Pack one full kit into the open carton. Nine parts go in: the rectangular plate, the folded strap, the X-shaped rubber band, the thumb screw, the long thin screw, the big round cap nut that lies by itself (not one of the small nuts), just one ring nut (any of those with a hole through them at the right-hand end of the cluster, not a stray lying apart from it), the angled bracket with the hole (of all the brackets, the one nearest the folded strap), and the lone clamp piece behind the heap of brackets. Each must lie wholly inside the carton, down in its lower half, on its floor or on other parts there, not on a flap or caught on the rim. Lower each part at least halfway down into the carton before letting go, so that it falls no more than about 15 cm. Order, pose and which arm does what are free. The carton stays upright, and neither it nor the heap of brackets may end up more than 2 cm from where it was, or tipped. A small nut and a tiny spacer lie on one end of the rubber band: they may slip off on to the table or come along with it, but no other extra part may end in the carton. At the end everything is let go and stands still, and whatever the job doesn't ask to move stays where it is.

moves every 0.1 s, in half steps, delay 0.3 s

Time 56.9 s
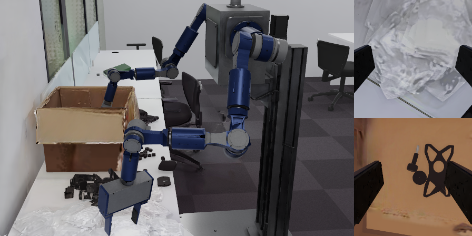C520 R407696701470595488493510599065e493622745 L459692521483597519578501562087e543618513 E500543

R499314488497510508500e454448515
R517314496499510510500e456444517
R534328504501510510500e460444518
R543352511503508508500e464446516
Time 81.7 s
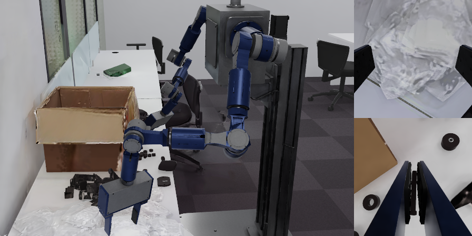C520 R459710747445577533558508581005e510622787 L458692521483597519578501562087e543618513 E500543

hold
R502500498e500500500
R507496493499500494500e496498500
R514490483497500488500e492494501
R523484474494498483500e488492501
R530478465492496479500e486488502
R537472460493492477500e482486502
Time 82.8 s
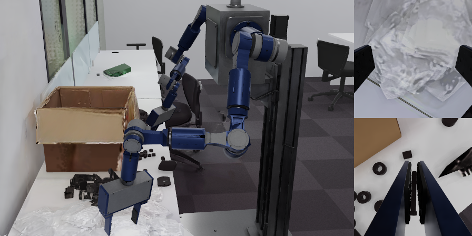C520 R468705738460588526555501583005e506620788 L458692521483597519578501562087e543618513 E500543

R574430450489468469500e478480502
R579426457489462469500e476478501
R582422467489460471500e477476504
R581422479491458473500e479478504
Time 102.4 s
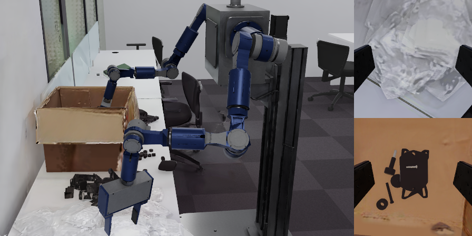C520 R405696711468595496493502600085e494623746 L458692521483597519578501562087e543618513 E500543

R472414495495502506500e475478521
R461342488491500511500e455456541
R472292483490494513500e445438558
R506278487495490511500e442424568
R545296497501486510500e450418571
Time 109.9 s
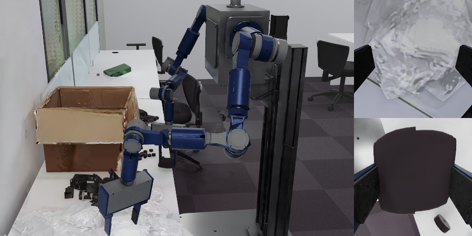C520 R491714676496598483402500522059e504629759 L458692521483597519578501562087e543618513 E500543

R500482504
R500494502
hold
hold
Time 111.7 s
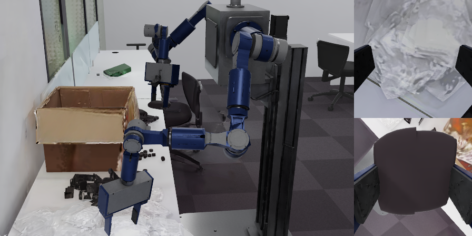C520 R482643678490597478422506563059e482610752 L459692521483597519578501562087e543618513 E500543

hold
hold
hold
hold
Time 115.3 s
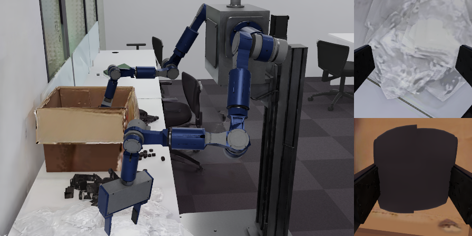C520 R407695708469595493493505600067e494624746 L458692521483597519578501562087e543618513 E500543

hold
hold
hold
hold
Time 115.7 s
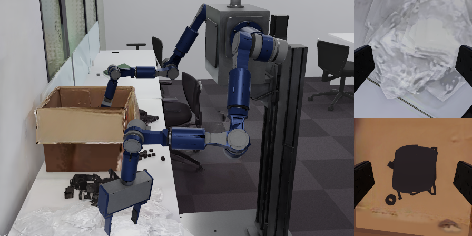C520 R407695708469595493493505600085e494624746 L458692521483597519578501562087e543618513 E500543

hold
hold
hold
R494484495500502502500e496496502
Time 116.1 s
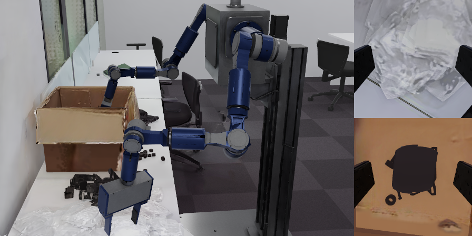C520 R407695708469595493493505600085e494624746 L458692521483597519578501562087e543618513 E500543

R485436488498504504500e481484506
R478378479495508506500e464468512
R481334476495510508500e452452517
R496312477497510510500e447440520
R518312486499510508500e447434524
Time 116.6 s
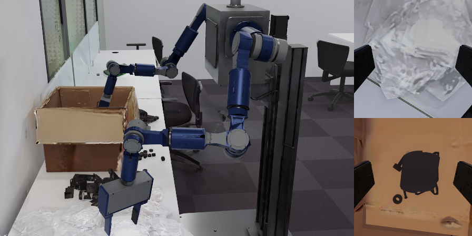C520 R405686705467594492494507600085e492621747 L458692521483597519578501562087e543618513 E500543

R537330496503508508500e451432523
R546358505505508509500e461438522
R543396511505506507500e472450517
R527440511506504505500e483468510
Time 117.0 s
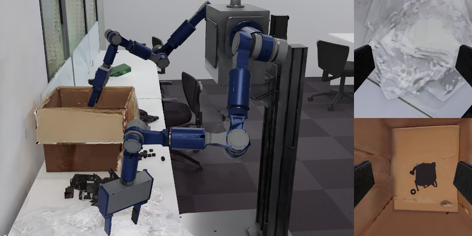C520 R406648701461592493502509600085e482610751 L458692521483597519578501562087e543618513 E500543

R509478505e494488503
R502496502
hold
hold
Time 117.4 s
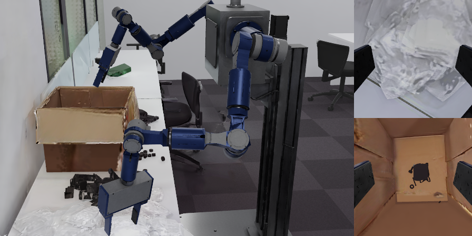C520 R413628702457590497505506600085e476600754 L459692521483597519578501562087e543618513 E500543

hold
R512504485498498498500e501500494
R544510445498494496500e501502476
R588516399497490492500e501502452
R627518369497486490500e506502432
R654518364499484490500e509502420
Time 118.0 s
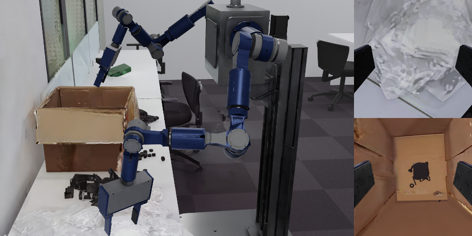C520 R415629701458591497505505600085e476600752 L458692521483597519578501562087e543618513 E500543

R669514376501484492500e511498417
R666508398501484494500e515494421
R647504426502484496500e516494431
R612502454502488500500e514494447
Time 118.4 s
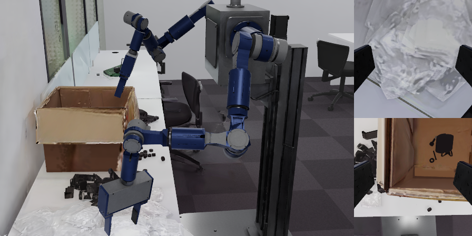C520 R443634675465594493497506600085e478601739 L458692521483597519578501562087e543618513 E500543

R569502476502492500500e510496467
R527500491e504498486
R504500496
hold
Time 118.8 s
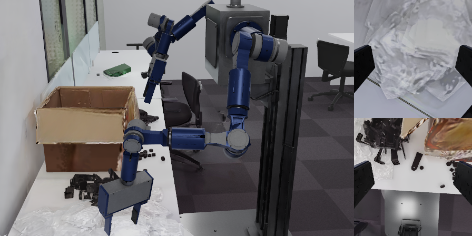C520 R471634661468594491487506599085e480600726 L458692521483597519578501562087e543618513 E500543

hold
hold
R496510496500504500500e502506500
R490536485498512498500e510518497
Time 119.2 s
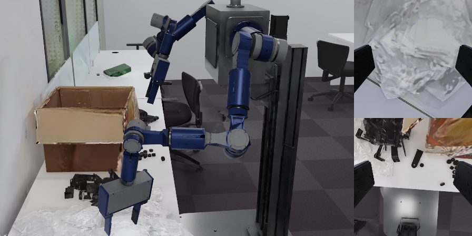C520 R473635661468594491487505599085e481600725 L458692521483597519578501562087e543618513 E500543

R481570474496520496500e523534496
R473606469498528498500e533548494
R471634473500532500500e543556493
R476654483502530502500e551560492
R482664496506526505500e555558492
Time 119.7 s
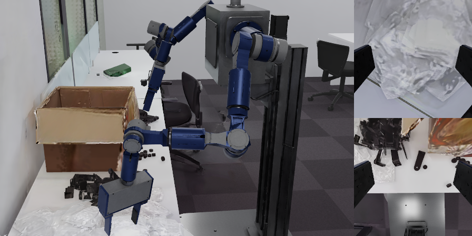C520 R469645657468595494499506600085e484604725 L458692521483597519578501562087e543618513 E500543

R491662509509520509500e557552490
R500650516509512511500e555546492
R510628519509506509500e549538493
R514596518507502507500e539528494
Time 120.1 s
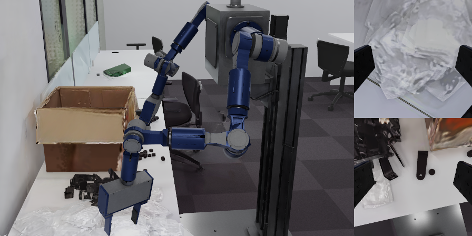C520 R463677655465593503520504598085e494616723 L458692521483597519578501562087e543618513 E500543

R511556509504500504500e525516497
R506522505e510506497
R502504500
hold
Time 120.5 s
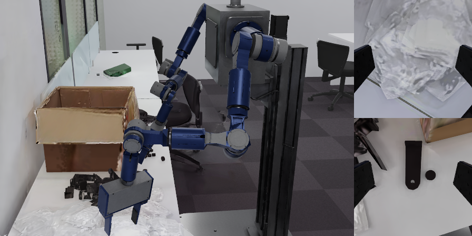C520 R465701659459591510524500597085e503623722 L458692521483597519578501562087e543618513 E500543

hold
hold
R494512499500500500492
R488522499502500500492
R488524499502500500484
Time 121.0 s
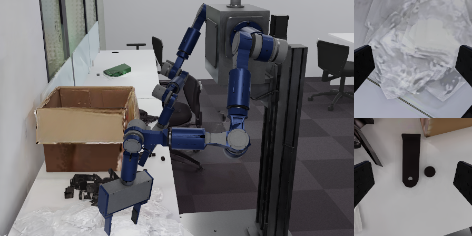C520 R466703659459591510524499597085e504624722 L458692521483597519578501562087e543618513 E500543

R488522497500502500484
R488524497500502500484
R488526497500500500484
R490522497500500500484
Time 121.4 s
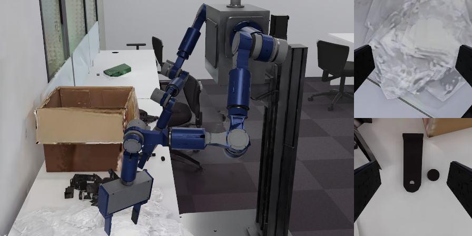C520 R464707659459591511524499597068e505623720 L458692521483597519578501562087e543618513 E500543

R490520501500500500487
R490522501500500500493
R490524501
R490522501
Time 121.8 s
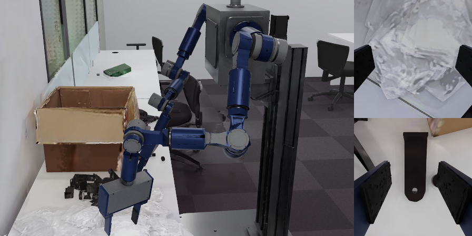C520 R461712658459591511525499597045e505623718 L458692521483597519578501562087e543618513 E500543

R492516501
R494514501
R494512499
R494510499
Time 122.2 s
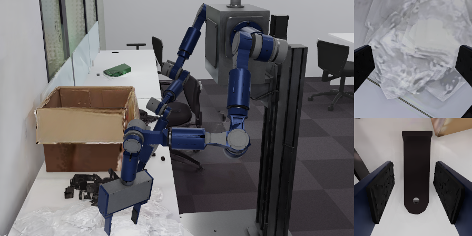C520 R459716659459591511525499597041e505622716 L458692521483597519578501562087e543618513 E500543

R498506502500500500492
R501502506500500500492
R502500504500500500484
R500500500500500500484
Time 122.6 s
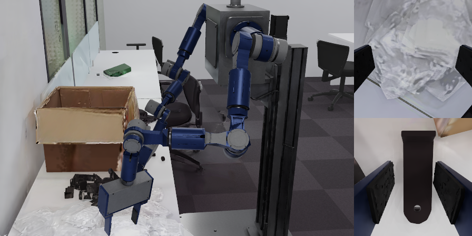C520 R458718659459591511525499597039e506621715 L458692521483597519578501562087e543618513 E500543

R500502502500500500484
R500502502500500500492
R500500500500500500492
R506490499500500500492
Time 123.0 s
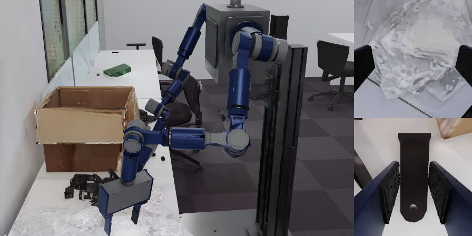C520 R458718658459590510525501597029e505621715 L458692521483597519578501562087e543618513 E500543

R510480499
R508480497
R508480497
R512476497
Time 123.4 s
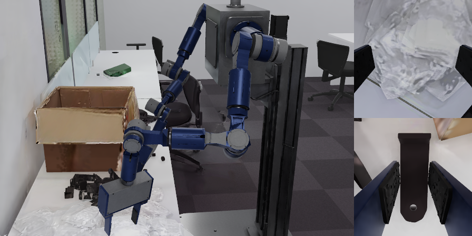C520 R458716658459590511525500597029e505622716 L458692521483597519578501562087e543618513 E500543

R512474497
R510476497
R506484499
R502494500
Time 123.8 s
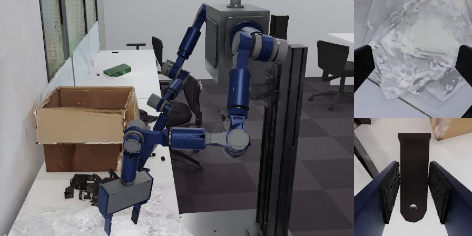C520 R460711657459590511525500597029e505622718 L458692521483597519578501562087e543618513 E500543

hold
hold
hold
R500490496498500498490e496498502
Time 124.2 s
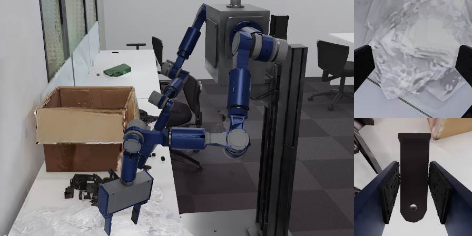C520 R461709657459590511525500597029e504622719 L458692521483597519578501562087e543618513 E500543

R501464488495502493490e485492504
R502426478491506487490e471482505
R506388468486504482490e459472505
R518358464482498480490e451464511
R531334471482490478490e446456512
R544320485484480480490e444450512
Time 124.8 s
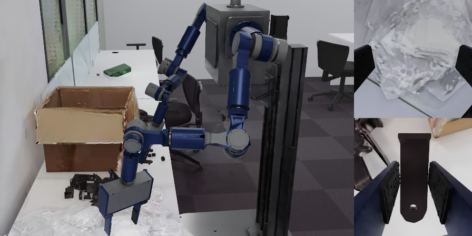C520 R463698654466594507527503596029e501620719 L458692521483597519578501562087e543618513 E500543

R554320506488470485490e446446512
R557332527493464491490e450444513
R556354542496462496490e456448511
R547382552500464502490e467454510
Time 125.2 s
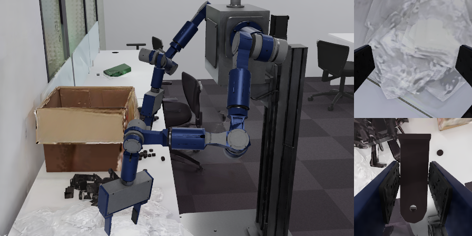C520 R471663649481598493518511598029e490611722 L458692521483597519578501562087e543618513 E500543

R533418548502472504490e475466507
R519454532502484504490e485478504
R505484513502494502490e494492501
hold
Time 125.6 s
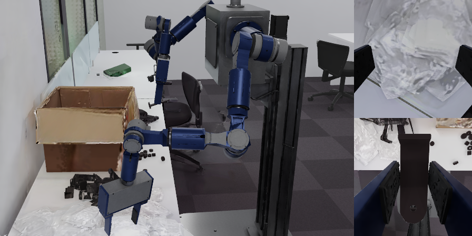C520 R482634658486598487493512599029e482601724 L459692521483597519578501562087e543618513 E500543

hold
hold
hold
R483500504e497500510
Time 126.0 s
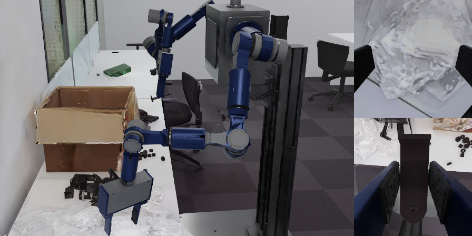C520 R484630661485598487488512599029e480599726 L459692521483597519578501562087e543618513 E500543

R436502515498506504490e488498533
R376502532495512508490e479496562
R326496559495514511490e474492586
R297488590496518518490e475486598
R292478617498518522490e478480602
R308470631500516522490e485478595
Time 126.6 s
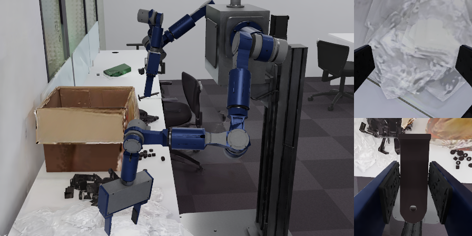C520 R466630666481597485491513599029e477598734 L459692521483597519578501562087e543618513 E500543

R349468622502514520490e492480576
R410476580503510512490e497486546
R466490532502504504490e498494518
R493498505
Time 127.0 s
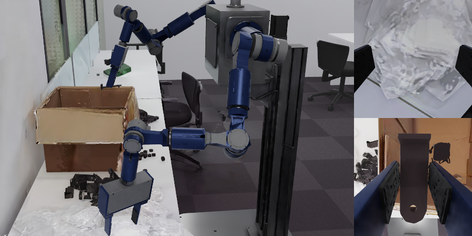C520 R425626689465593487500514599029e473594752 L459692521483597519578501563087e543618513 E500543

hold
hold
hold
R492514497e504510498
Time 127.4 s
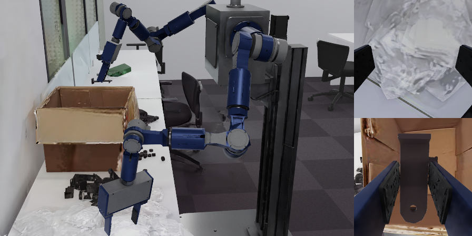C520 R417624697462592489503513599029e473593757 L458692521483597519578501562087e543618513 E500543

R475546491496498500490e511530493
R457590487494496497490e524554487
R449636492494496495490e535574478
R453674503499496494490e547584475
R472702517503494492490e555584474
R497710528507492493490e561580475
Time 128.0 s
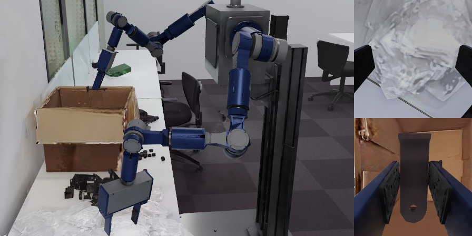C520 R409636695462591486500515599029e477600756 L458692521483597519578501562087e543618513 E500543

R518698534511492493490e559570478
R531662532511492493490e548552483
R526600521507494495490e531530489
R511538507e513512495
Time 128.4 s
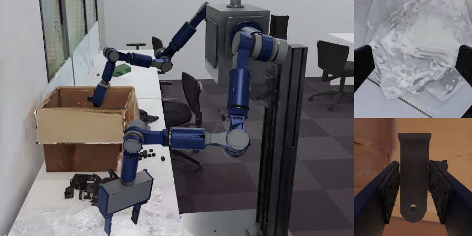C520 R405677699466593487495512599029e487616751 L458692521483597519578501562087e543618513 E500543

R500506500
hold
hold
hold
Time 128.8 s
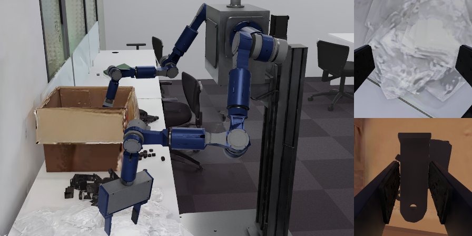C520 R409695703470595490492508599029e493623749 L458692521483597519578501562087e543618513 E500543

R500500500500500500537
R500500500500500500537
R500500500500500500519
hold
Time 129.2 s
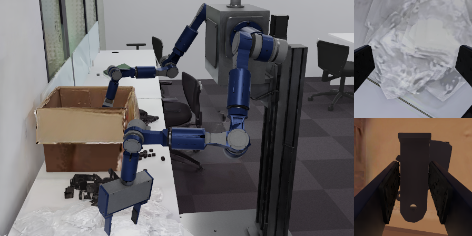C520 R409695703470595490492508599038e493623748 L458692521483597519578501562087e543618513 E500543

hold
hold
hold
hold
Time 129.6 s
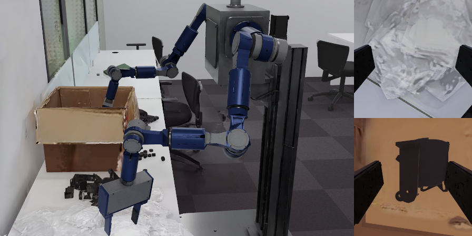C520 R409695703470595490492508599065e493623749 L458692521483597519578501562087e543618513 E500543

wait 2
R496482500e496496504
R485432494496502502500e477478509
R475372487494502501500e456456517
R479328488e441434520
R493306493e437420523
R512308501e443416526
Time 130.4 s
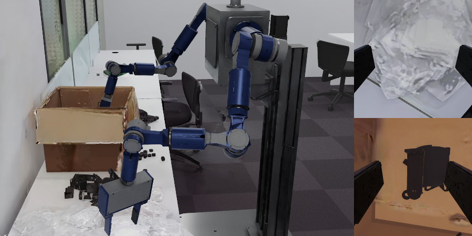C520 R407685701470595488492510599065e490619750 L458692521483597519578501562087e543618513 E500543

R527330511504498500500e453420525
R530370517506498501500e466432520
R523422515e480458514
R509470507e493484505
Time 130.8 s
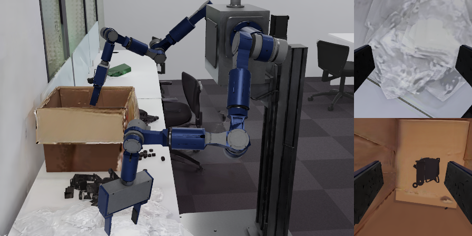C520 R408647700470594487492511599065e478604754 L458692521483597519578501562087e543618513 E500543

R502496502
hold
hold
hold
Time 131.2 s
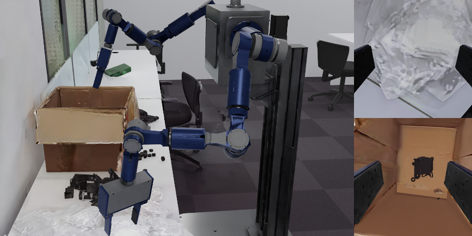C520 R411631702469594489491509599065e474596757 L458692521483597519578501562087e542618513 E500543

B502497494
B504494489
B506492484
B507490481
B508489480
B508489480
B508489480
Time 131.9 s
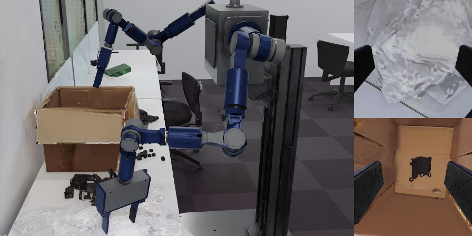C520 R411631705469594489493509599065e475596759 L456692523483597520579501561087e540618515 E500543

B508489480
B508489480
B508489479
B508489479
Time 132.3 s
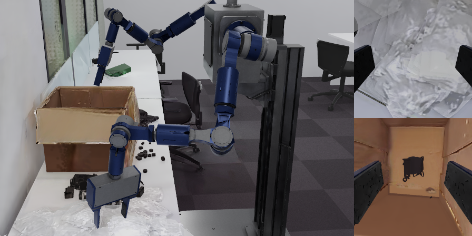C520 R410631714468594490497509600065e476596765 L448692530484597520581501558087e532618519 E500543

B508489479
B508489480
B508489480
B508490480
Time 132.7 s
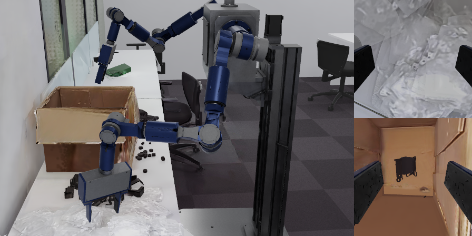C520 R410631723468594492501509600065e478596772 L441692538485597521584501555087e524618523 E500543

B508490480
B508490480
B508489480
B508489480
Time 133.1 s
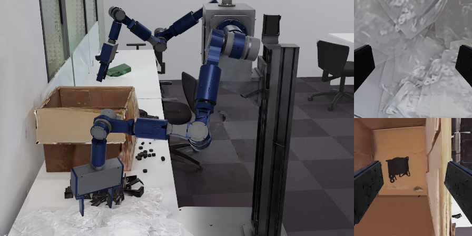C520 R411631732468594493504509599065e481596778 L434692546485597521586501552087e516618528 E500543

B508489480
B508489480
B508489479
B508489479
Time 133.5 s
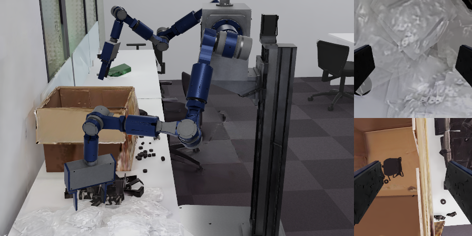C520 R411631741467594494508509599065e483596784 L427692554486597522588501548087e509618532 E500543

B508489480
B508489480
B508490480
B508490480
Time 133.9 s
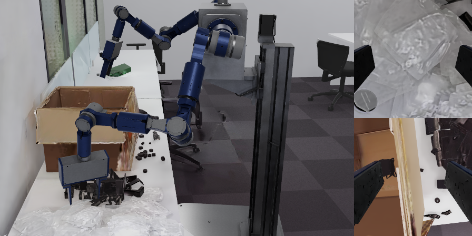C520 R412631750467594495512509599065e486596790 L421692562487597523589501545087e502618538 E500543

B508490479
B508489480
B508489480
B508489480
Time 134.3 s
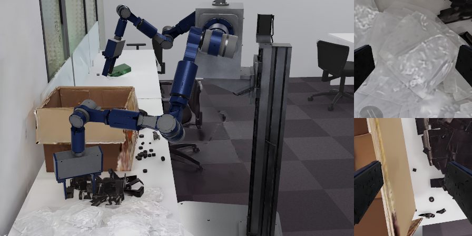C520 R414631758467594497516509598065e489596796 L415692571488597523591501541087e495618543 E500543

B509489480
B509490480
B509490479
B508490479
